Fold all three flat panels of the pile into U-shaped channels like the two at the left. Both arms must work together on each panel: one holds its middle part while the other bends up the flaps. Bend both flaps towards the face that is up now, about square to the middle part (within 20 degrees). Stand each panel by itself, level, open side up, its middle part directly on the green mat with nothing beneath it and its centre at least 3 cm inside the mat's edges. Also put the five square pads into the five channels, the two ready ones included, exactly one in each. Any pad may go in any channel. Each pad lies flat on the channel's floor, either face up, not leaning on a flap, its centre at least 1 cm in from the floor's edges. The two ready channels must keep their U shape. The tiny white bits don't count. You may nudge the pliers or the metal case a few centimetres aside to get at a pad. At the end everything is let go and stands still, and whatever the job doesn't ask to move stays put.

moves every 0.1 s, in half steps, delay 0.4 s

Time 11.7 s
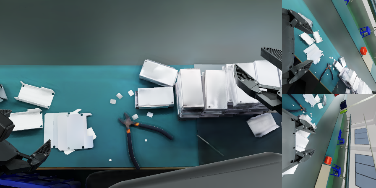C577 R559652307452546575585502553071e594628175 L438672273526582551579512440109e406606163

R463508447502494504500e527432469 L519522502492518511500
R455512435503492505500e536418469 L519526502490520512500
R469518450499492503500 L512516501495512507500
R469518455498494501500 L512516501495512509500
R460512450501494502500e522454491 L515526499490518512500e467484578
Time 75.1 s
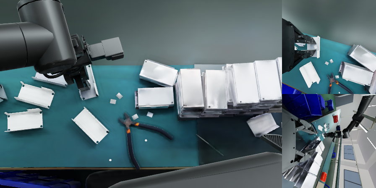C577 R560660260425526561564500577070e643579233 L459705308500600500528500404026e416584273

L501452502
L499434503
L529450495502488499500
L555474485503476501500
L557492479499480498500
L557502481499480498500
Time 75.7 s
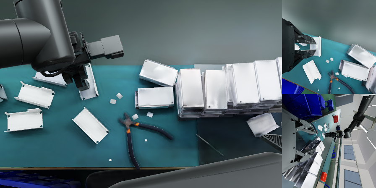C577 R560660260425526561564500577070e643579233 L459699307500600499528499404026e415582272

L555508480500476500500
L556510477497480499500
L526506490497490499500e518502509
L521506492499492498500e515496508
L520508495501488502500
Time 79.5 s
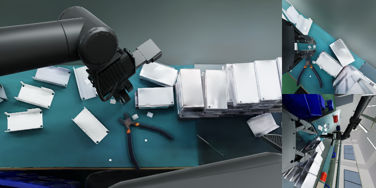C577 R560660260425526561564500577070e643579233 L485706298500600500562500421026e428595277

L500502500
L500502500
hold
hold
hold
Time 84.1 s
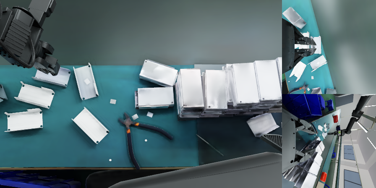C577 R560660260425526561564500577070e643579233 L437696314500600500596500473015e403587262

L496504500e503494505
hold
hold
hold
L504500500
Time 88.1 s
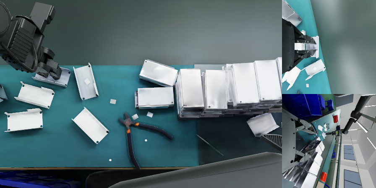C577 R560660260425526561564500577070e643579233 L435706314500600499597500476025e406590264

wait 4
L500500496
L501500493
L502502490
L503502488
L502500486
L502500486
L502490490
L502478495
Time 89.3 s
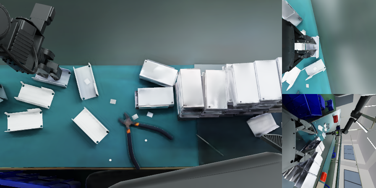C577 R560660260425526561564500577070e643579233 L435706313500600500597500477025e405590263

L501482502
L501490506
L502494504
L502494504
L502494504
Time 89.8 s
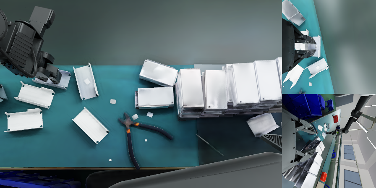C577 R560660260425526561564500577070e643579233 L435705310500600499597500477025e404590262

L502496504
hold
hold
hold
L500488500
L500476500
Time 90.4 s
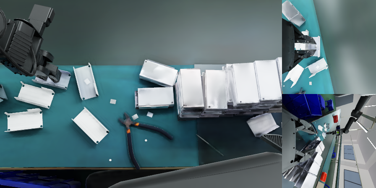C577 R560660260425526561564500577070e643579233 L435704311500600499597500476025e403589261

L501460502
L501452502
L528466493502496499500
L556484482502490499500
L568494471499488498500
L545498478499492498500
L546502480500494500500
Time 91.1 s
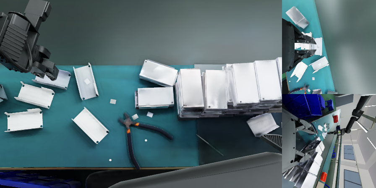C577 R560660260425526561564500577070e643579233 L436696311499600499597500477025e402586260

L558504477500490500500
L574506469499490498500
L549506478500492500500
L549508478499492498500
L559510476500490500500
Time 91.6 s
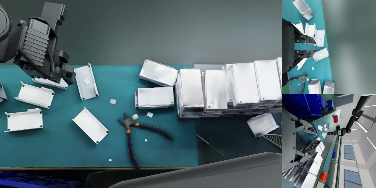C577 R560660260425526561564500577070e643579233 L449694306499600500599501487025e401587260

L569512469499490498500
L550510476499492498500
L540510481499494498500
L541508484500494500500
L539508483500496500500
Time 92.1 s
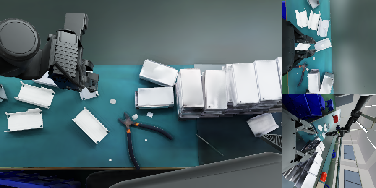C577 R560660260425526561564500577070e643579233 L464695300499600500600501496025e404591261

L531508485499496498500
L523508489
L520506490500496500500
L516504492
L514504493
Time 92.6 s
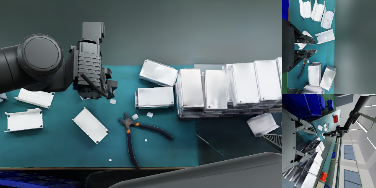C577 R560660260425526561564500577070e643579233 L474697296500600500600500502025e407595263

L513502494
L513502494500498500500
L513504494
L513504494
L507502497
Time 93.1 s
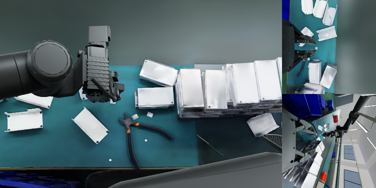C577 R560660260425526561564500577070e643579233 L478698294500600500600500504025e408597264

hold
hold
hold
L502506499499498498500
L500510500
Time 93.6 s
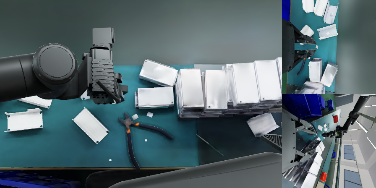C577 R560660260425526561564500577070e643579233 L480698294500600500600500505025e409598264

L497510499
L497512499
L499512498
L499514498
L497514499
L497514499
L497514499
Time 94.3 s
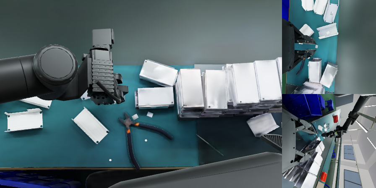C577 R560660260425526561564500577070e643579233 L480700293501600500600499506025e410598264

L497514499
L496514497
L496514497
L496514497
L497510499
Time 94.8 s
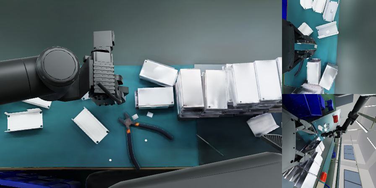C577 R560660260425526561564500577070e643579233 L480703294501600500600499506025e410600264

L499508498
L499510498
L496510497
L496508497
L497506499
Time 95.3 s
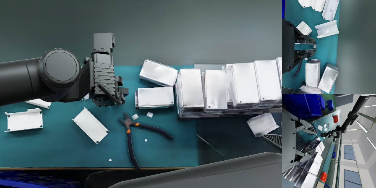C577 R560660260425526561564500577070e643579233 L480705293501600500600499506025e411601264

L497506499
L497506499
L497506499
L497504499
hold
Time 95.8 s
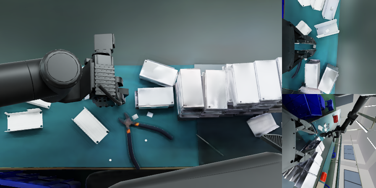C577 R560660260425526561564500577070e643579233 L480706293501600500600499506025e411601264

L500500500
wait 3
L500500500500500500481
L500500500500500500481
L500500500500500500487
L502500499500500500491
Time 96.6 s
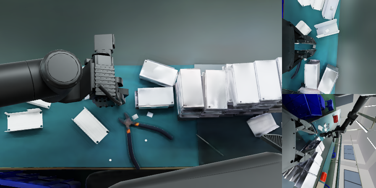C577 R560660260425526561564500577070e643579233 L480707293501600500600499506025e411601264

L502500499500500500491
L502500499500500500491
L500488500
L500476500
L499446503
L501422506
L473442513504504498490
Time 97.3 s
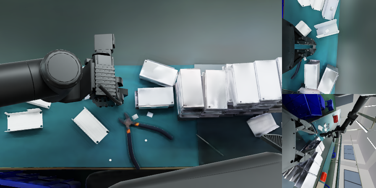C577 R560660260425526561564500577070e643579233 L480707293500600500600500505017e411601264

L444472512502510499490
L425486510500510500490
L453490509
L452494510501506502490
L438498506500512500490
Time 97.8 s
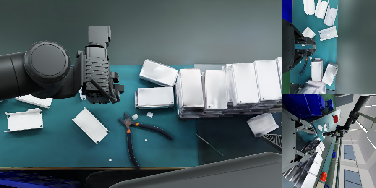C577 R560660260425526561564500577070e643579233 L477695293501600500600499503017e406595263

L421498512501510502490
L453496508
L453498509503504501490
L439502507502510499490
L422502509500510500490
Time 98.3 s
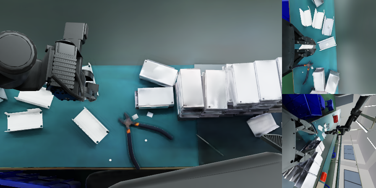C577 R560660260425526561564500577070e643579233 L461694294501600499600499494017e400590257

L453500508
L453502508501504502490
L440504505501510502490
L426506507501510502490
L452502506
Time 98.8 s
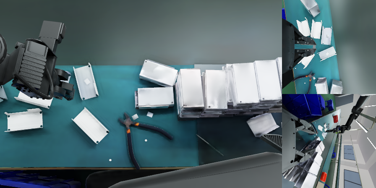C577 R560660260425526561564500577070e643579233 L447695296501600500599499486017e395587252

L462500505500504500490
L464502504
L461502508501504502490
L470502506
L478500504500502500490
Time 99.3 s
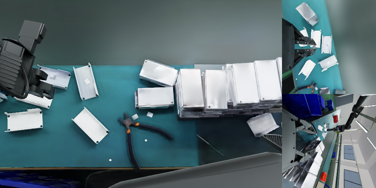C577 R560660260425526561564500577070e643579233 L435696297501600500598499479017e393586249

L479498503
L482498504501502502490
L486498503
L487500502
L487500502500502500490
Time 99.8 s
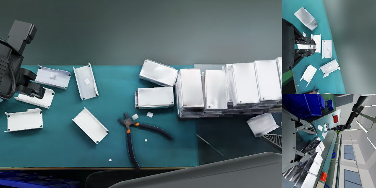C577 R560660260425526561564500577070e643579233 L428697297501600500597499476017e392585248

L487500502
L487498502
L492498502
L496498502
hold
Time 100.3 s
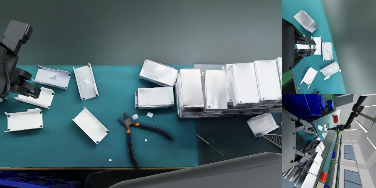C577 R560660260425526561564500577070e643579233 L425698298501600500597499474017e392585248

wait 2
L497504504
L497508504
L501518502
L503524501
L501524497
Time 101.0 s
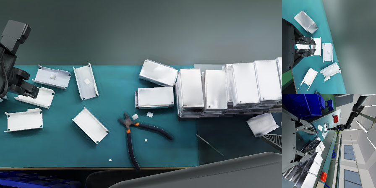C577 R560660260425526561564500577070e643579233 L423698298500600500597499474017e392585247

L501518497
L502516499
L503514501
L502512499
L502512499
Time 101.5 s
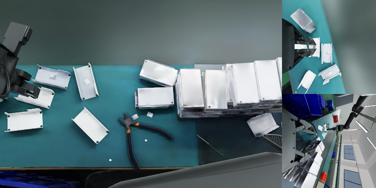C577 R560660260425526561564500577070e643579233 L423702299500600500597500474017e393586248

L502512499
L502508499
L502506499500500500514
L501504502500500500510
L500502500500500500507
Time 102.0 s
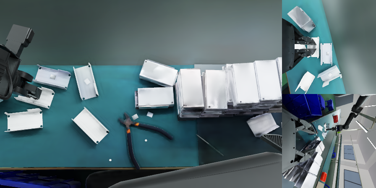C577 R560660260425526561564500577070e643579233 L423705299500600500597500474017e393588249

hold
hold
hold
L502488499
L502476499
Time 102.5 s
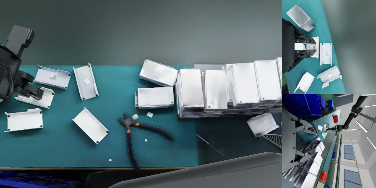C577 R560660260425526561564500577070e643579233 L423705299500600500597500474025e394588249

L501454502
L500436504
L530452503
L559476498502496499500
L575490490502496499500
L551496491
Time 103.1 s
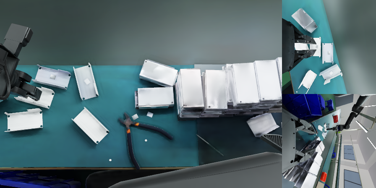C577 R560660260425526561564500577070e643579233 L423700297500600499597500474025e393586248

L554498487499498498500
L564498489500494500500
L575498486499496498500
L551500486
L551502486500498500500
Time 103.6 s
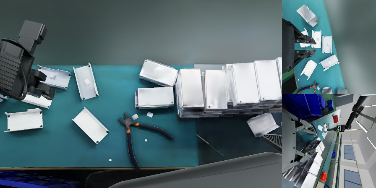C577 R560660260425526561564500577070e643579233 L436694296500600500597500477025e393585249

L563502487500494500500
L578502482
L550500489499498498500
L553500490499496498500
L563502492
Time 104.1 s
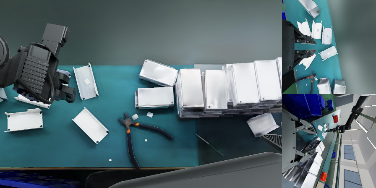C577 R560660260425526561564500577070e643579233 L450694294499600501598501482025e396587253

L579502484499496498500
L553500490
L553502490500498500500
L564504489502496499500
L578504482501496497500
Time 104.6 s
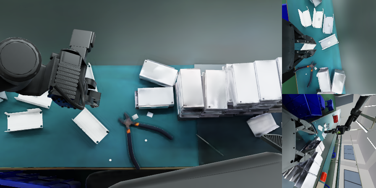C577 R560660260425526561564500577070e643579233 L466695290500600500599500486025e401591258

L552502488e529508524
L555502489499498498500e535508525
L562506490500496500500
L570508484500496500500
L552504488499496498500
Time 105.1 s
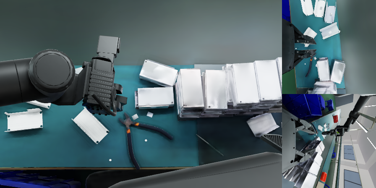C577 R560660260425526561564500577070e643579233 L481696287500600501599500490025e408596264

L545502492
L540502496500496500500
L539502494e534500519
L530502494e528496517
L520502499501498502500
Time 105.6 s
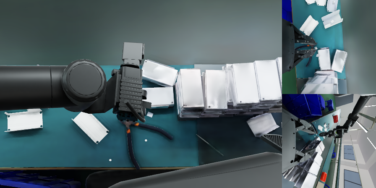C577 R560660260425526561564500577070e643579233 L495698284500600500600500493025e417600269

L515502499
L514502497
L514500497
L513500498
L513500498499498498500e512488512
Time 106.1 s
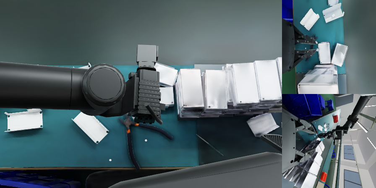C577 R560660260425526561564500577070e643579233 L503698283500600501600500495025e424601273

L512500501e512486512
L506498504
L504500500
hold
hold
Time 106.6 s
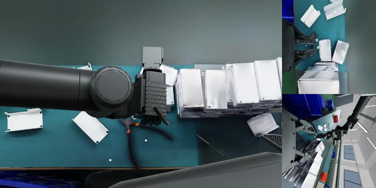C577 R560660260425526561564500577070e643579233 L506699282501600500600499496025e427602274

hold
L505500493501514502475
L513502485501528502475
L509512491500520500484
L500524500
L496530502
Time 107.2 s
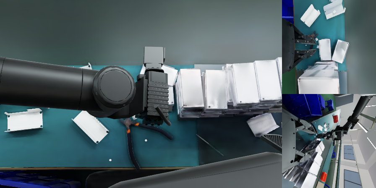C577 R560660260425526561564500577070e643579233 L507699282500600500600500495021e428601275

L499528498
L498520501
L496510506500500500514
L494504510500500500513
L495502512500500500511
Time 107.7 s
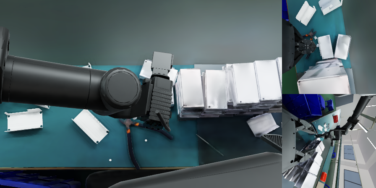C577 R560660260425526561564500577070e643579233 L508703281500600500599500484000e431601276

L495500509
L495500509500500500514
L495500509500500500513
L493500512500500500509
L494500510
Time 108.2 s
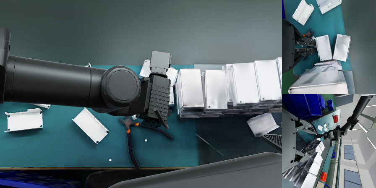C577 R560660260425526561564500577070e643579233 L507706282500600500599500484012e431602276

L495500509e495508494
L497498504e496508495
hold
hold
hold
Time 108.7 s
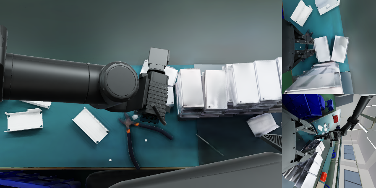C577 R560660260425526561564500577070e643579233 L506706284500600500599500484024e431602276

L505498502
L509496500
L506500499
L504506500
L502506499
L502506499
L502504499
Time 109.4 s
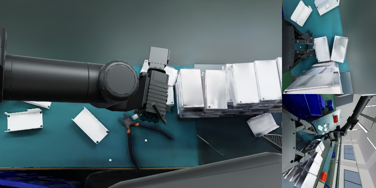C577 R560660260425526561564500577070e643579233 L506705285500600500599500484024e431602275

L499504498
L499504498
L499504498
L499504498
L499504498e499512494
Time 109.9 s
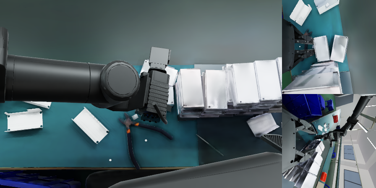C577 R560660260425526561564500577070e643579233 L507706285500600500599500484024e431603275

Le499514494
L502502499
hold
L500500500
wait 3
L500500500500500500482
L500500500500500500482
L502500499500500500487
L500500500500500500491
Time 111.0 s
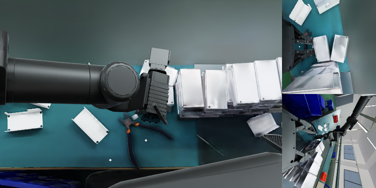C577 R560660260425526561564500577070e643579233 L507707285500600500599500484024e431604275

L500500500500500500491
L500500500500500500491
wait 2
L500488500
L500476500
L501446502
L501422506
L475440503502512499490
